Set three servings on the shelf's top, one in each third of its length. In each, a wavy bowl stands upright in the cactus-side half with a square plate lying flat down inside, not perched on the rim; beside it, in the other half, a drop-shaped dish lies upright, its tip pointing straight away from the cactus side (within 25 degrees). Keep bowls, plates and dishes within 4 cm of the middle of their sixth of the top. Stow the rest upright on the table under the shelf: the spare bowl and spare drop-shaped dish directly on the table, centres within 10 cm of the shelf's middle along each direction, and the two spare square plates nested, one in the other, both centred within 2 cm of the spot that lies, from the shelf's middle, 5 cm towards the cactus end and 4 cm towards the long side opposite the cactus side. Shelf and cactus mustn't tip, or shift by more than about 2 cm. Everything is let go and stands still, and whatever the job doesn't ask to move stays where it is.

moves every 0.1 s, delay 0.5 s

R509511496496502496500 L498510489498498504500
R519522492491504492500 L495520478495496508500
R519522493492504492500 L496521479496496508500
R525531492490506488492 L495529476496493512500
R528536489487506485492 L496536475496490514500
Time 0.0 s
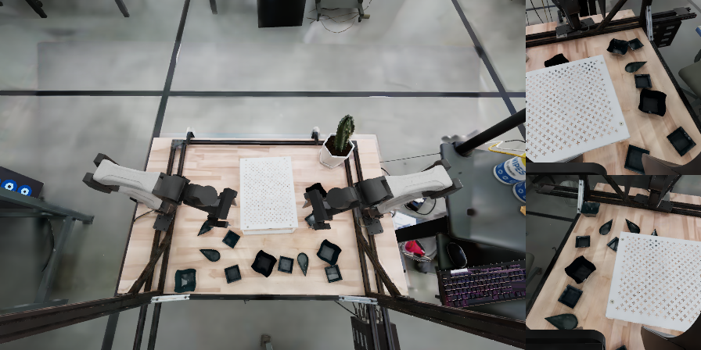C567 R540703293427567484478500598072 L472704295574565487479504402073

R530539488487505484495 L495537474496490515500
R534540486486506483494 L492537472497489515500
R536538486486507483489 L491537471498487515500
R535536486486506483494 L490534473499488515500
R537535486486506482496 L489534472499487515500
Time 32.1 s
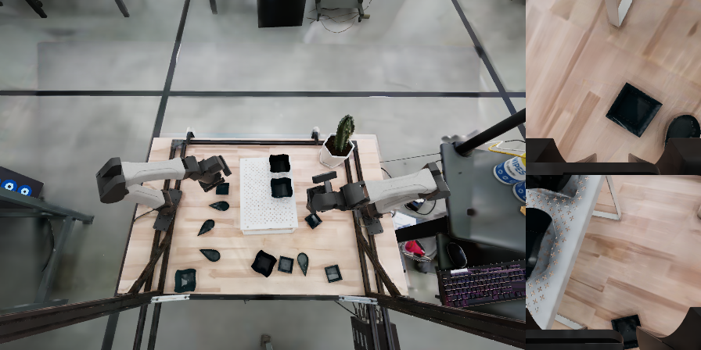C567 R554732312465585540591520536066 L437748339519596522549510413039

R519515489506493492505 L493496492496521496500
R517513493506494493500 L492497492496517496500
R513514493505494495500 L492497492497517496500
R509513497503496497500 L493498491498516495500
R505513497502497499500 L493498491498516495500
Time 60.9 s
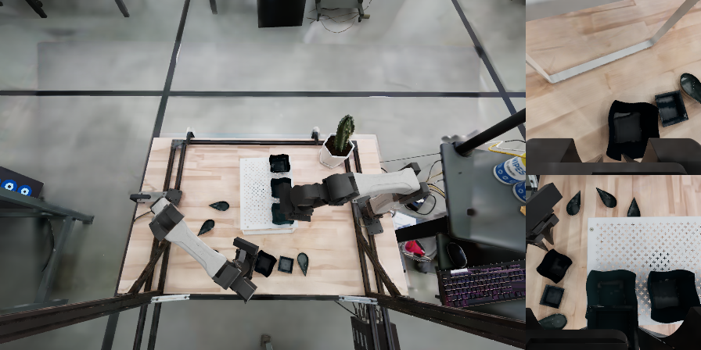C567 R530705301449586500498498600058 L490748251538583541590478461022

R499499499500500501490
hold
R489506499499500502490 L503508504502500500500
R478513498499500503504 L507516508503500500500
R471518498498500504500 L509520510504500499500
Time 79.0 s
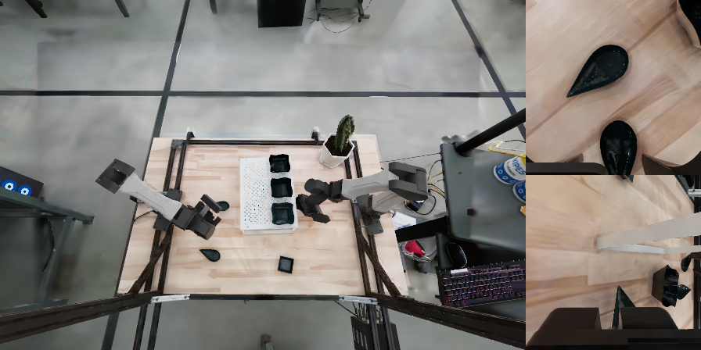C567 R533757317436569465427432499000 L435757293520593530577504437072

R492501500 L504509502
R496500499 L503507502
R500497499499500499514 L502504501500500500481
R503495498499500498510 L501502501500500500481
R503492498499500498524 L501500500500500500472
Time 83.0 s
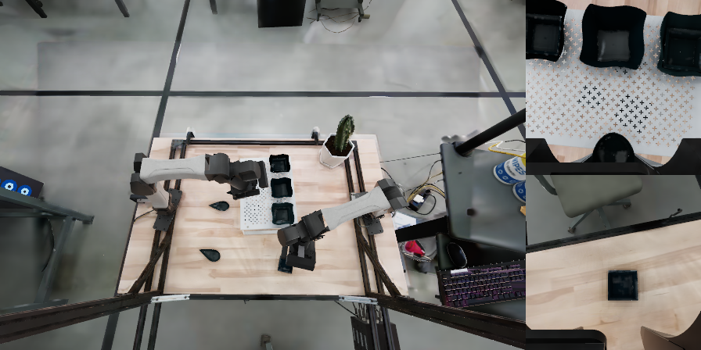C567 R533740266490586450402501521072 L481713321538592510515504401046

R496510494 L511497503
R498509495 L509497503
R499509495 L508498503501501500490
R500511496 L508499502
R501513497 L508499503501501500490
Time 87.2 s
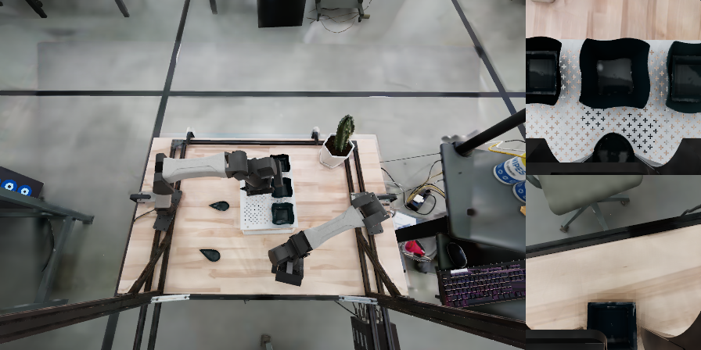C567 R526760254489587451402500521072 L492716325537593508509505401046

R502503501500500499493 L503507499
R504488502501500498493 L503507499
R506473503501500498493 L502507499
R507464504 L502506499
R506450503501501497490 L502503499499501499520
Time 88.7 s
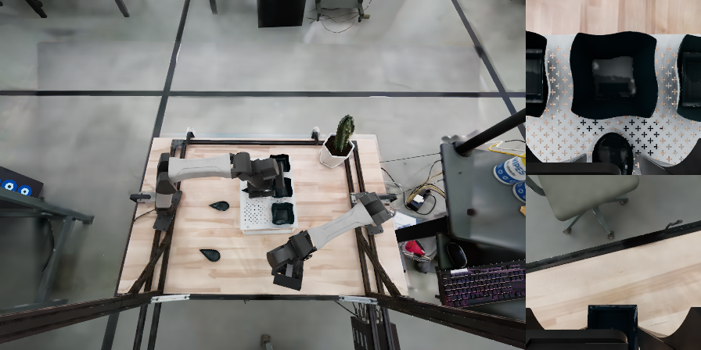C567 R525744253490588454403503525058 L494722325536593505506502400064

R502441543499521503500 L471478497500499498500
R505449542500520502490 L463481496501499497500
R507454542500520501490 L462482497501499494500
R508457538499518501490 L468485497501499493500
R507456542499520502504 L472492499502499491500
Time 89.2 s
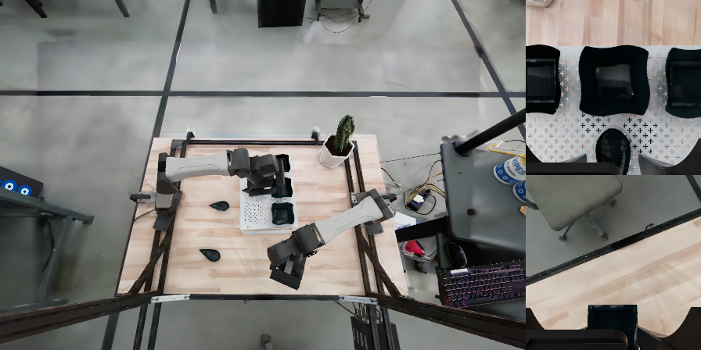C567 R524727258483588457409503541058 L494716325539592505507503400064

R508454545498520503500 L475499499502499490500
R509456540498518504490 L477503499502499491500
R510457543498519504490 L479506500502499490506
R511458544499520504490 L481508501503499489506
R511461539499518504504 L483508501503499490500
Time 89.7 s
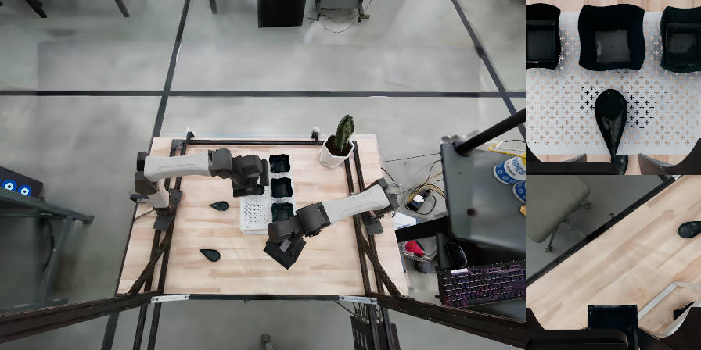C567 R522717272473589463422502562058 L480714324538592505507502400064

R512462542499519504500 L482510501503498490500
R514462544499519504490 L484512502503498489500
R515464540499517504490 L484512502503498490500
R518468542499518503490 L483513503503498490500
R521473543499519502504 L483515503503498490500
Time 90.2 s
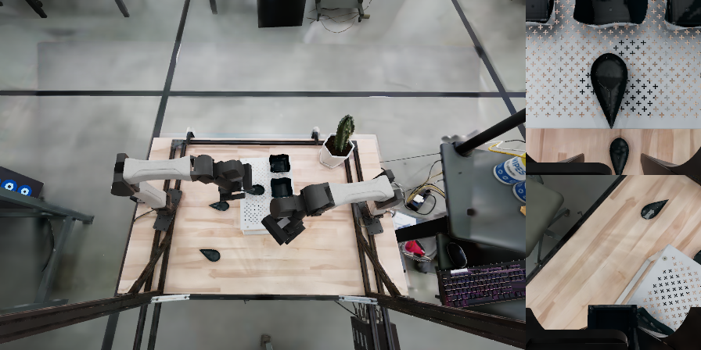C567 R521709287464588470439502579058 L466721322542591505507503400070

R522477538499517501500 L484513503503498491500
R520480541499518503490 L483516502503498493505
R518484542499518503490 L484517501503498493505
R514485537499516504490 L486516502503499494500
R512487533500514505504 L488514501502499495500
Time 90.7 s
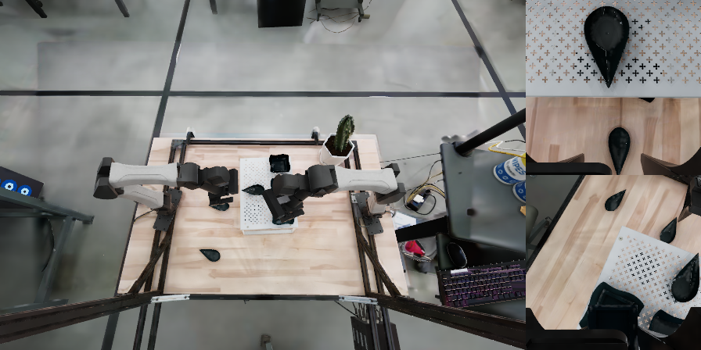C567 R521704302457588479458501591058 L456731322547588506508503400070

R512489527500512505500 L494510502502499495500
R512489523500510505490 L495509502502498495500
R509486520500508506490 L497506502502498496500
R507487515500506507490 L502504502502499497500
R507488510501505506504 L506503502502499497500
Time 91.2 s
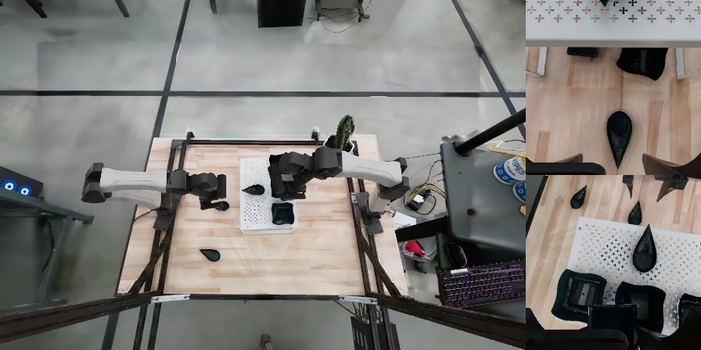C567 R525703318454588488479502598058 L445741320549587507508503400074

R507489507501504506500 L508504502501499497500
R506488507501503506490 L506506502
R506488508501503506490 L505508501
R506488509501503506490 L506507501501499500500
R506488509501503506504 L506507501
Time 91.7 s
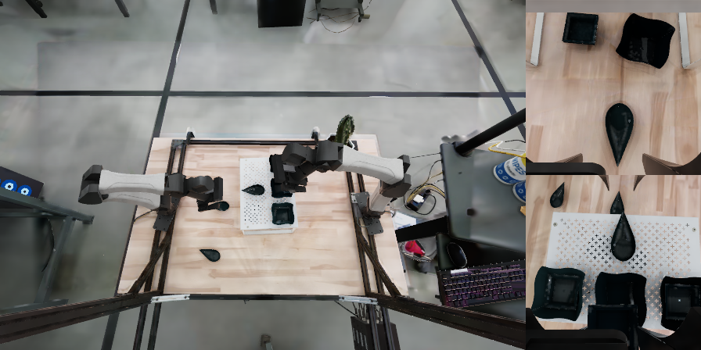C567 R528705325454589492490503599058 L442747320550586507509503400074

R505486507501503506500 L505504500
R504484506501502506490 L504501501
R504482504501502506490 L503499501
R504482504501502506490 L502499501
R504482504501501506504
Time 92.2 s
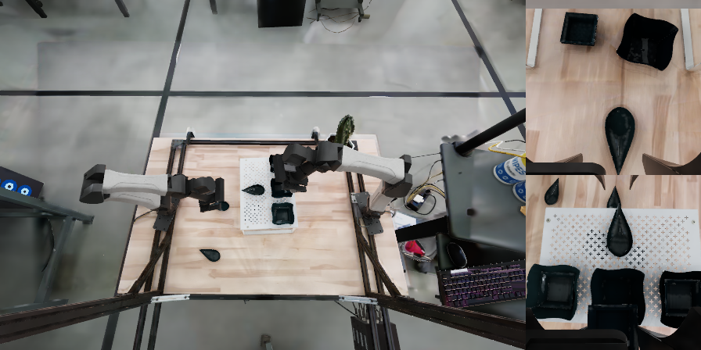C567 R529708326455589493492503600058 L444750320551586507509503400074

R504482504501501506500
R504484504501501506490
R502490502501501504490
R500497501
R499504500500500499504
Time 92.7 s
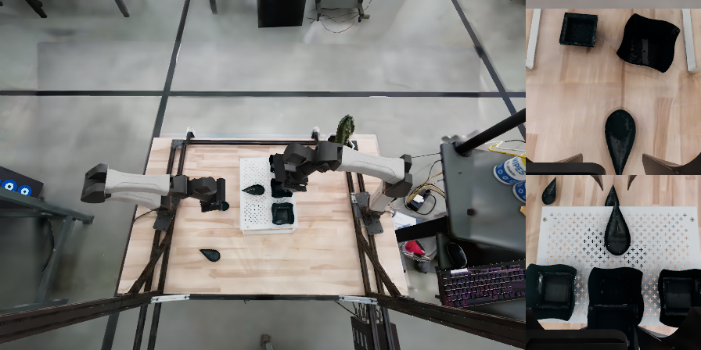C567 R529708327455589494493503600058 L445750320551586507509503400074

R500506499
R500506499499500498490
R499505499
R499503500
R499503500500500499504
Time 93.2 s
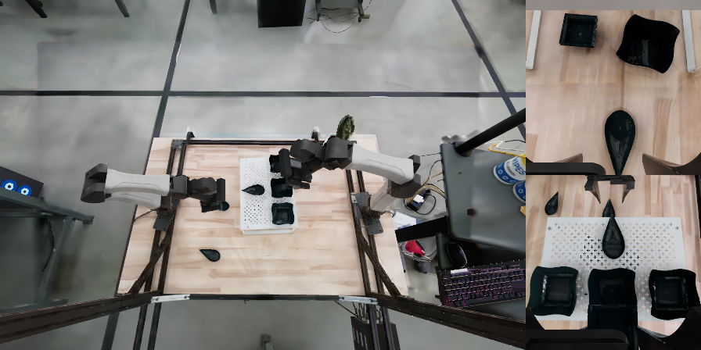C567 R530703328449586496494501600058 L445750320551585508509504400074

R499503500
R499503500500500499490
R499503500
R489509499 L505507496499503500500
R479516499501499501504 L510515493498505500500
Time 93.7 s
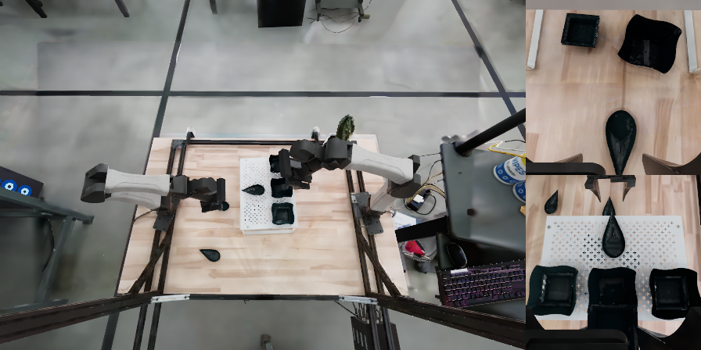C567 R530703328449586496494502600058 L445750320551585508510504401074

R473519499 L512519492498506500500
R471517499502499504490 L511517492498506499500
R476513496502498504490 L509508493498505497500
R479510495502498504490 L508502494498504496500
R486505496501499503504 L505500495498504497500
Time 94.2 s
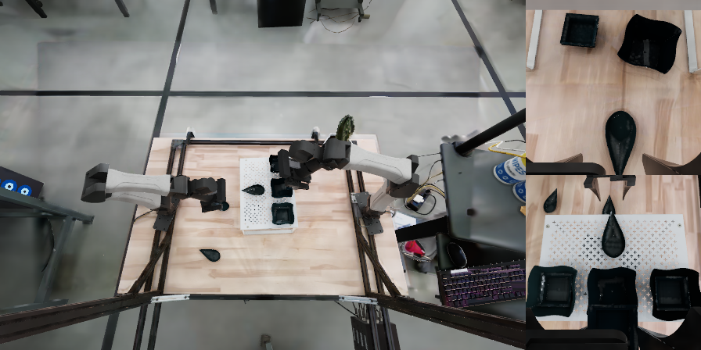C567 R529705328450587496495502600058 L446751320551586508509504400074

R491502498 L502500495498504498500
R496501498501500502490 L500501495498503499500
R498500498 L499501495498503500500
R499500498 L505504496498503499500
R499498497500499501504 L511508498499503498500
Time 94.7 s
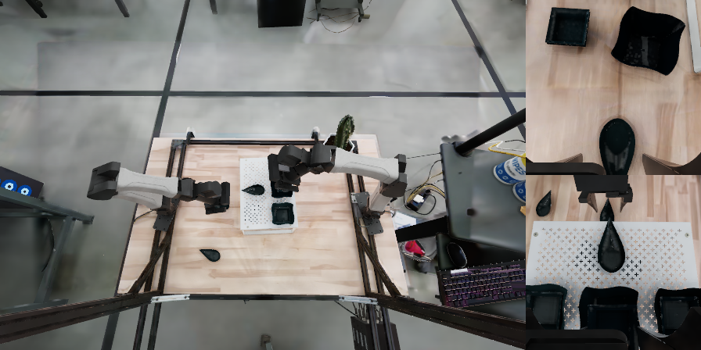C567 R521712328449586496494501600058 L448756319551586507507504400074

R498504497500499500500 L511511499
R498511498500499498490 L509513500
R499514498 L507509500
R500515499499500497490 L506507500500501499500
R500512500499500497504 L504504500500501500480
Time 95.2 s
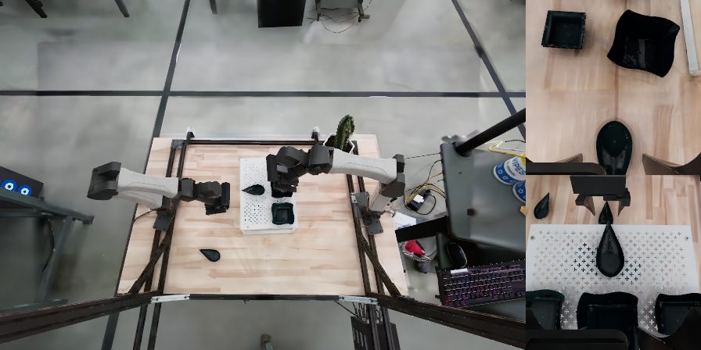C567 R520713329448585497494500600058 L449757318552585505505502400074

R499508500 L502502500500501500480
R499505500500500499514 L500501500500501501471
R499503500500500499508 L501501500500500500486
R500503500500500499505 L501500500500500500487
R500503500500500499494 L500500500500500500489
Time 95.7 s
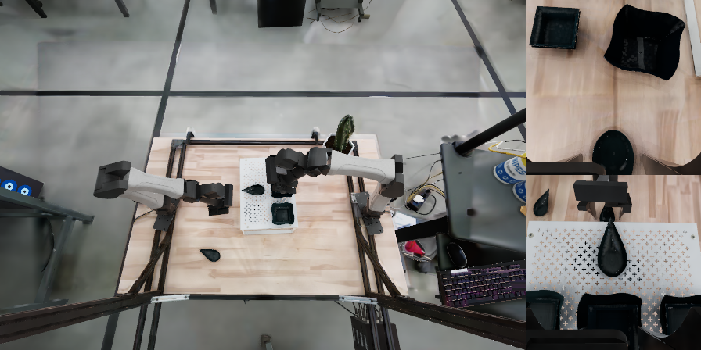C567 R520715328449586497494500600058 L451761318552585504504502400069

R504490499499500498500 L496486500500500502490
R508478498499500496500 L492472499500500504490
R517473499499501498500 L491457502500499504490
R527472500500502500500 L493447506500498502490
R535480499 L491451508500498503490
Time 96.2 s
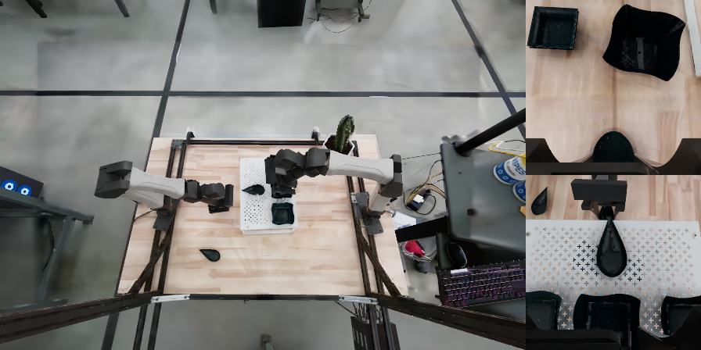C567 R519716328450586497494500600063 L452761318552585503504502400046

R540483501500504501500 L489457510500497505490
R538485503501505503500 L489459513500497506490
R536489505501506505500 L492456514500497504490
R522488508501505506500 L493464511500498503490
R523492508501506506500 L497467514500498503490
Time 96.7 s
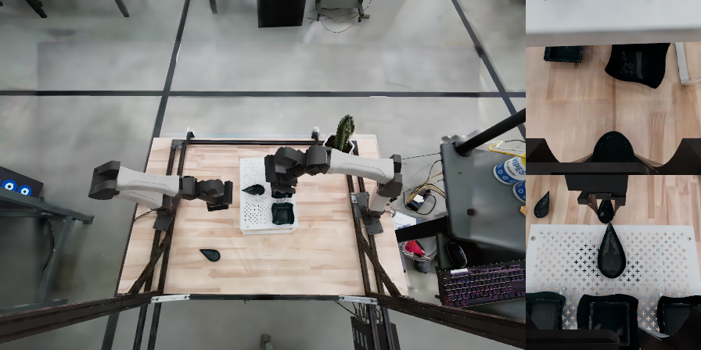C567 R520713328450586497494501600063 L453750318553585503504502400046

R526496507502507506500 L500468517500497505490
R533500505501507505500 L505466521500497505490
R534499505501508505505 L511466523500497504490
R530498506502509506505 L511469522500498503490
R530501507502509506500 L512469523500499503490
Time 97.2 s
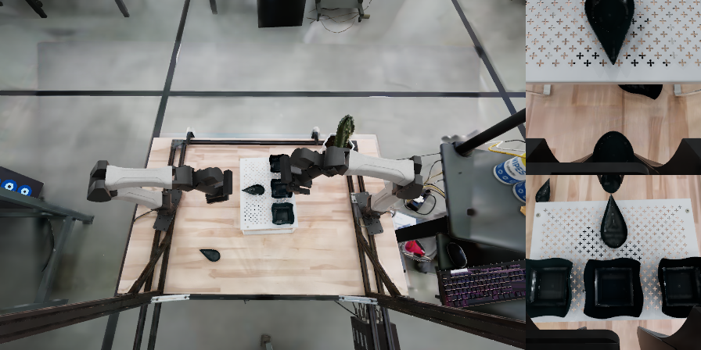C567 R533712327450587498498501600063 L454735323552585506507502400046

R522499506501507505500 L506477516500499503490
R522500507501508505500 L509479517
R522502508501509506500 L512481518500500503490
R528507507501510505500 L519478524
R522502507501509504500 L514481520
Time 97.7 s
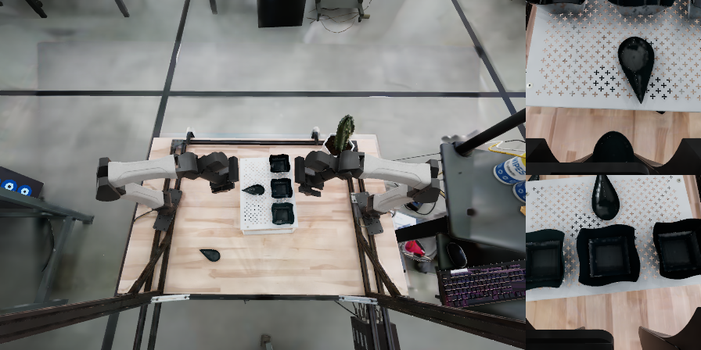C567 R546716327450586502505501600067 L461722331552585508511503401046

R519503506501509504506 L517486518500500501490
R519506506501509504506 L520491517500500501490
R525511506501510503505 L527493519
R519505505501508503500 L519494516
R515503506501508503500 L515497513500500501490
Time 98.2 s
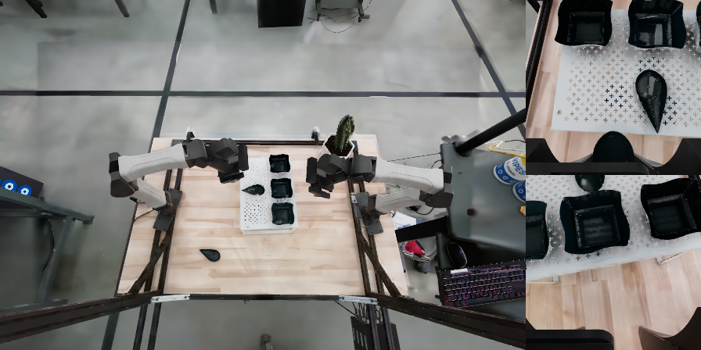C567 R556721328449586507515501599067 L471714339553585510511504401046

R512503505501507504500 L512498511
R514506505501507503500 L514499511
R514505504501507502500 L514500511
R508500504501505503500 L507499509500500501490
R506499504501505503500 L505498508
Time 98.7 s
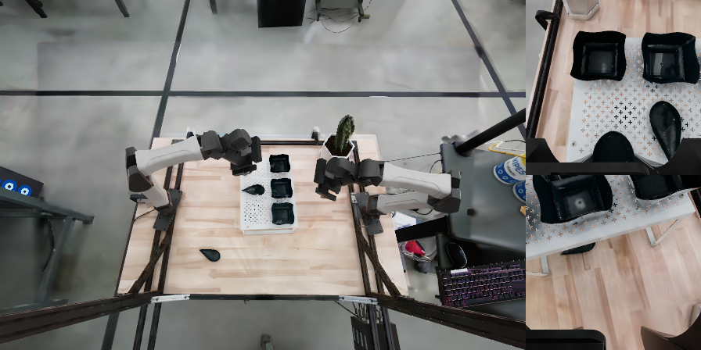C567 R564727329450586511524501597072 L482712345554584510511505401046

R506500504501504503500 L504497508
R508501503501504503500 L506498508
R509501503501504503500 L506499508
R508501503501504503500 L506499508
R507500503501503503500 L507498508
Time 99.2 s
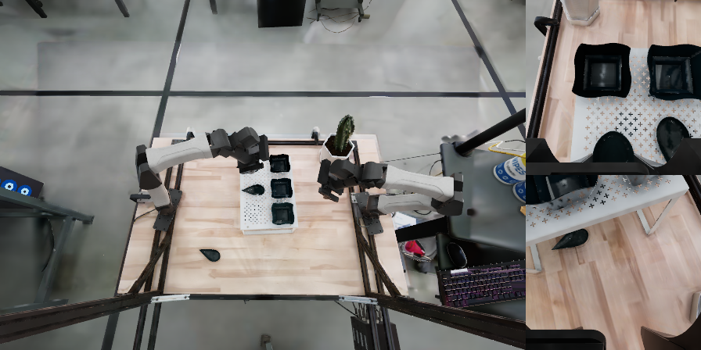C567 R569730329451586514529501596072 L488714347554584509510505401046

R505499503501503503500 L505497507
R503497503502502503500 L502497506
R501496503502502503500 L500496506
R501495503502502503500 L499496505
R501495503501502503500 L499496505
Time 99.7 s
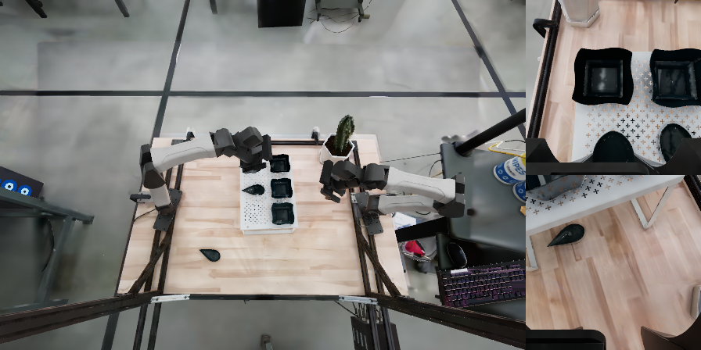C567 R572733329452586515532501595072 L491714348554584509509505401046

R501496503 L499496505
R501497502 L498497505
R501498501 L497499503
L496502501
L497502499
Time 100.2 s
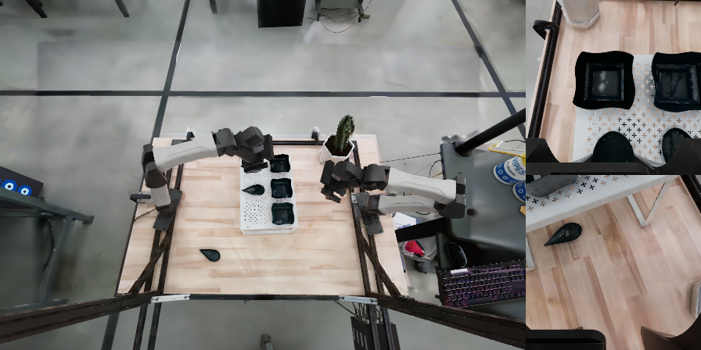C567 R572733329452586516534501594072 L492715349554584509509505401046

L498502499
hold
hold
hold
L501508501499501500490
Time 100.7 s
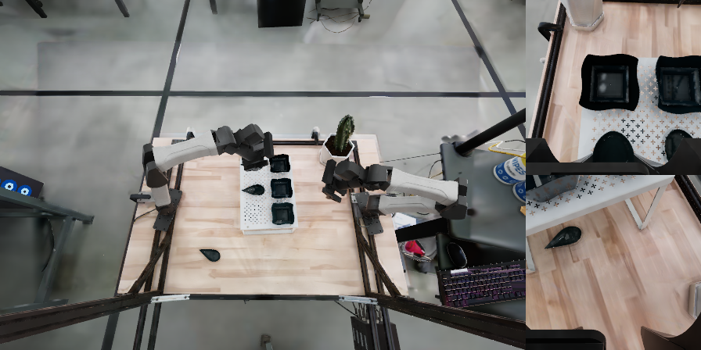C567 R573732330450585518534501594072 L492713350554584510510505401046

L503516503498502501490
L503522504498502501490
L503526504498502502490
L503523503
L505517503499501500490
L506510503
L506507503
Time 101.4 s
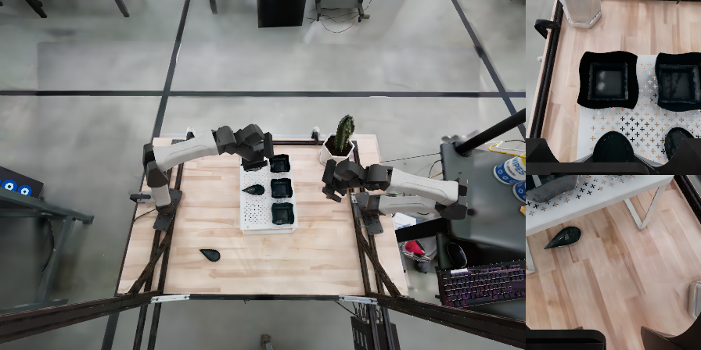C567 R573732330450585518535501594072 L492715350553584508509504400046

L505506503
L505506502
L505506503
L504505502
L502503502500500499520
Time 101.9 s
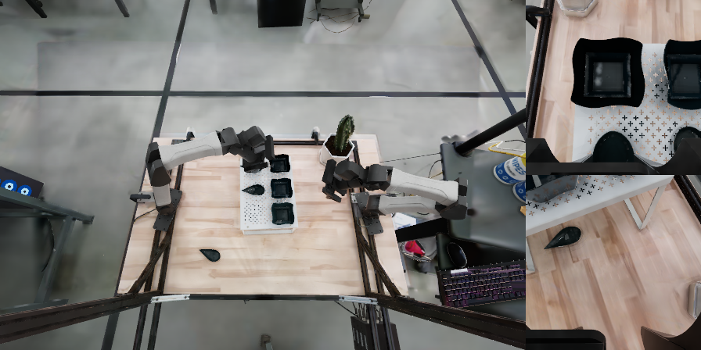C567 R573732330450585518535501594072 L491720351550587505508502400046

L501501501500500499520
L500501500500500500516
hold
L495487497499500502500
L490474495498500504500
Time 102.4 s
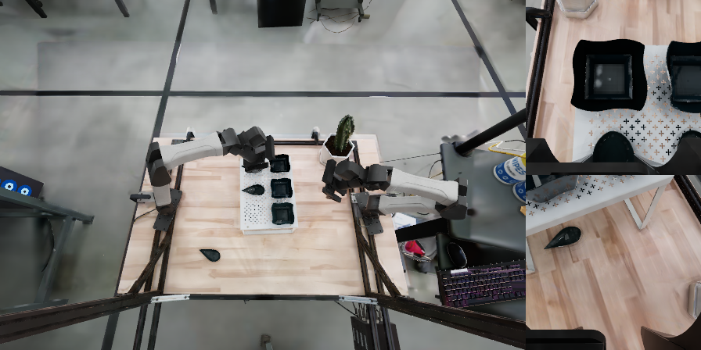C567 R573732330450585518535501594072 L492722352551586506508502400047

L480464481499500503500
L471459466
L461469455499500504500
L458473449499500503500
L461479456
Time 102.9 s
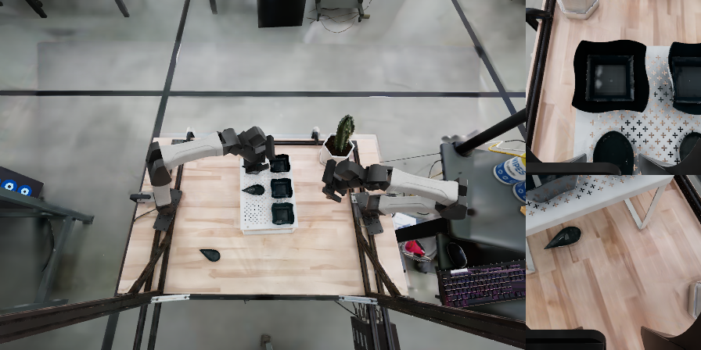C567 R573732330450585518535501594072 L492721352551586506508502400064

L465487461500498502500
L470493462501498501500
L474494465501499500500
L476494465501499499500
L478493467501499497500
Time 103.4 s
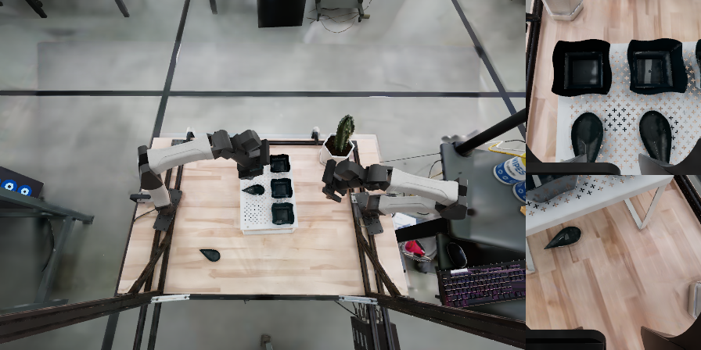C567 R573732330450585518535501594072 L486712340551586502503500400064

L477495467501499497500
L477498466501499497505
L477499466501499498505
L478500467501499498500
L477501468501499498500
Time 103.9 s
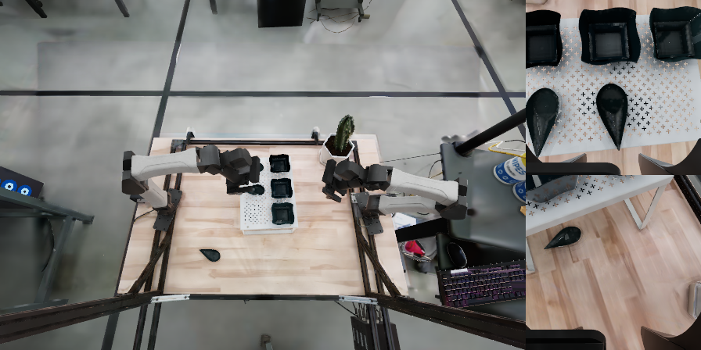C567 R573732330450585518535501594072 L476714325547588498498498400064

L477503469501499497500
L476504470501499497500
L477504470500500497500
L478505471500500497500
L478505471500500497500
